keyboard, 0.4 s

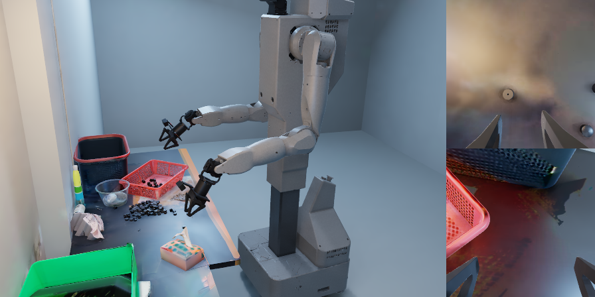R -323 745 2118, -75 63 -21, -38 -15 91, 89. L -141 823 1500, -50 84 -21, -37 1 93, 36. Base. Camera 884, 0 34 94, 100 0 0

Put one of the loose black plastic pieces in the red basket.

R> x1 L> f11 s11 i1 l1 x1
